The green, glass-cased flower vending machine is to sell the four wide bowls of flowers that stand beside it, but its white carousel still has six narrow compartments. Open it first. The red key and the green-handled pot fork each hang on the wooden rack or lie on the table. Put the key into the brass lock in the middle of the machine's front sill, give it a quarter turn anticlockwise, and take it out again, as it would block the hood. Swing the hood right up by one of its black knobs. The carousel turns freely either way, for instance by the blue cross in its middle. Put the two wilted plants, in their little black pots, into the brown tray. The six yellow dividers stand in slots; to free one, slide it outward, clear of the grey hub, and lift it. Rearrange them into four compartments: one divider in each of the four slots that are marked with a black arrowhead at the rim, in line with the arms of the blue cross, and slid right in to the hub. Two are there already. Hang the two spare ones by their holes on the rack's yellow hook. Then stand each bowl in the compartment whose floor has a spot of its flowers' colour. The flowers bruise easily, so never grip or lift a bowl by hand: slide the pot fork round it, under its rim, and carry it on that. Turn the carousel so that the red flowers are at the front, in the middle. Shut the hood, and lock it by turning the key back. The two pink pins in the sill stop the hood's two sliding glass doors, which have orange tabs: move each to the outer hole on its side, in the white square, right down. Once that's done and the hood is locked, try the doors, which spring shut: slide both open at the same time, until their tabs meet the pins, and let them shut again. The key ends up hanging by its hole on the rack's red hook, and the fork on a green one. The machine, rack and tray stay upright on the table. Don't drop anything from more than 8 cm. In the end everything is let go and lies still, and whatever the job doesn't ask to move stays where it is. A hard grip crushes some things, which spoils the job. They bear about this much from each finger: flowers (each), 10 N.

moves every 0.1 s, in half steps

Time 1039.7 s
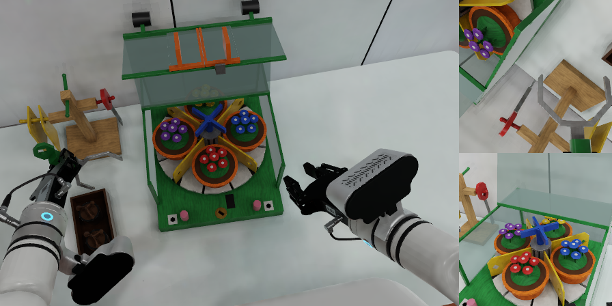C565 R524659315455564562581500559032e614598263 L433658321482554582427549452017e405582247

L499512524504520531490e508534489
L499514524506518532490e511538488
L499518522504516531490
L505518524503516533490
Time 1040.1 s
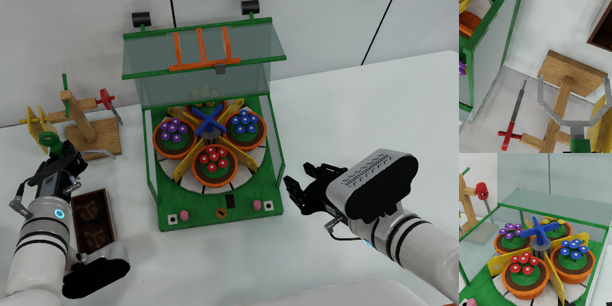C565 R524659315455564562581500559032e614598263 L431660326480547586411529464017e408588246

L509514526504516531490e519538496
L510514520503512525490
L507514514502508521490
L510512512501508516490
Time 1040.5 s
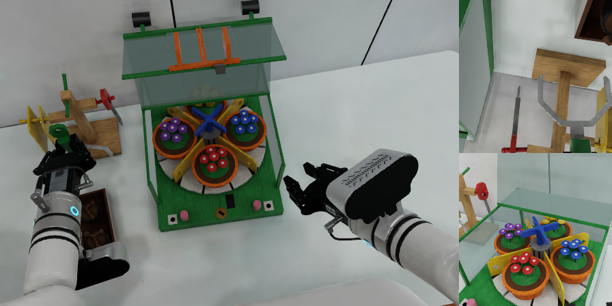C565 R524659315455564562581500559032e614598263 L432662330479541589405512472017e412593246

L510508512501506515490e509532477
L510508510501506515490e509536469
L507514506500504512490
L507512506500504512490
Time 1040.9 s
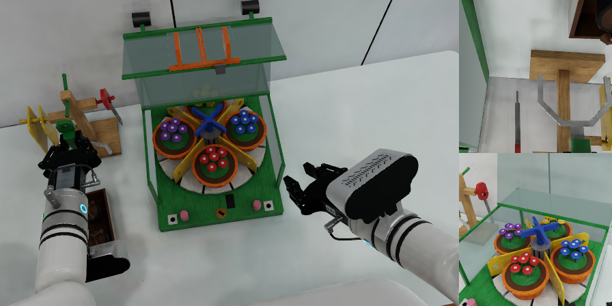C565 R524659315455564562581500559032e614598263 L433664333478538590403502475017e413598244

L507506506501504506490e507516487
L506502501e501514484
L501504496
L502504498
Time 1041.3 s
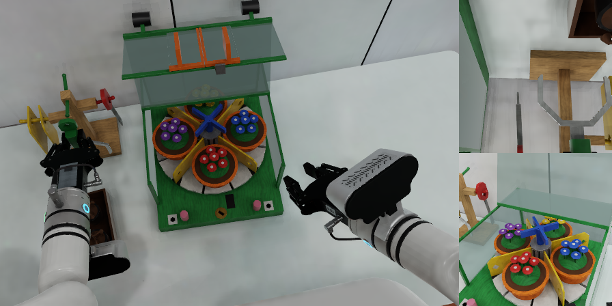C565 R524659315455564562581500559032e614598263 L433664333478538590403500476017e414600242

L502502498
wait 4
L500498508
L499496516
L498494520e505514487
L496498518e505520478
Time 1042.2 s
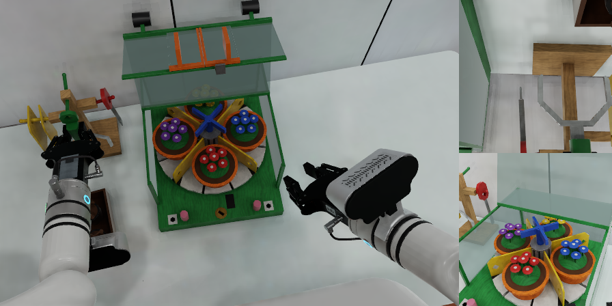C565 R524659315455564562581500559032e614598263 L433663337479538590403500477017e414600241

L494506511
L495504513
L497502514
L497502514e509516488
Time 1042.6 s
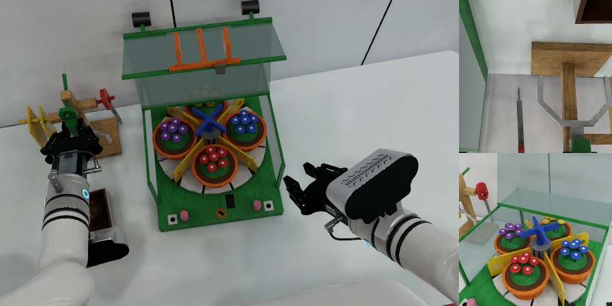C565 R524659315455564562581500559032e614598263 L433664339479538590403500477017e415602240

L497504514e510520484
L496510509
L501506506
L499500504500498502514
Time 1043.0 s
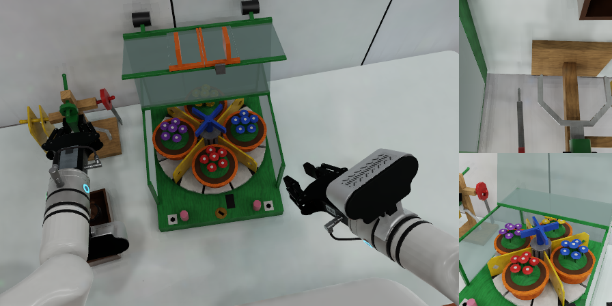C565 R524659315455564562581500559032e614598263 L432665341478538590403500476018e416604239

L500500502500498502514
L500500500500500500511
hold
hold
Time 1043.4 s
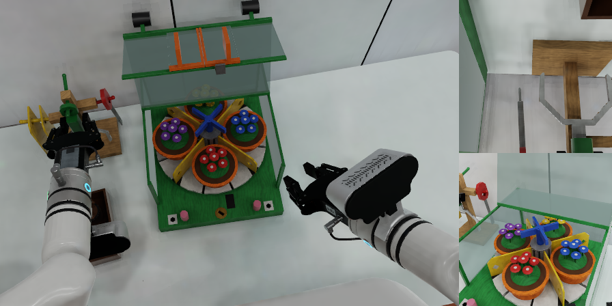C565 R524659315455564562581500559032e614597264 L432665341478538590403500476029e416604239

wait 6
R494476517496500501500 L504490480
R490452537491502504500 L510482461
R491458533 L505488468
R494462527494500501500 L503488478494500499500
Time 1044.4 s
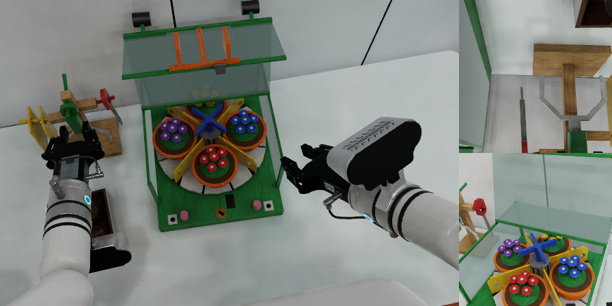C565 R523653320454566559582505557032e613591272 L434662335479539589403500477029e414603236

R493452533489502502500 L508480479486504497500e476482487
R488436547492502500500 L511476478485504495500e471474490
R495464525 L501488484491502496500
R494460529496500499500e494456527 L503486496488504498500
